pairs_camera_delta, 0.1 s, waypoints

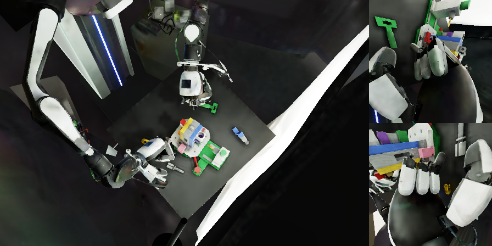R -61 153 1204, 23 37 90, -43 87 -25, 43, tips 36 108 70, 39 39 77, 22 74 5, 36 74 -9, 47 74 -25. L 71 -101 1227, 3 32 95, -17 93 -31, 32, tips 44 -101 75, 42 -42 78, 28 -73 16, 41 -70 3, 56 -67 -11. Camera 1244, 0 -27 -96

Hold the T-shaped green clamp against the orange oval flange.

R: position x=+0 y=-1 z=+0 rotation rx=-0.1 ry=+0.0 rz=+0.4 grip=-3 thumb thumb_x=+0 thumb_y=+0 thumb_z=+0 index index_x=+0 index_y=+0 index_z=+0 | L: position x=-15 y=+0 z=+6 rotation rx=-3.4 ry=+19.0 rz=-0.9 grip=+6 thumb thumb_x=+0 thumb_y=+1 thumb_z=+0 index index_x=+0 index_y=-1 index_z=+0
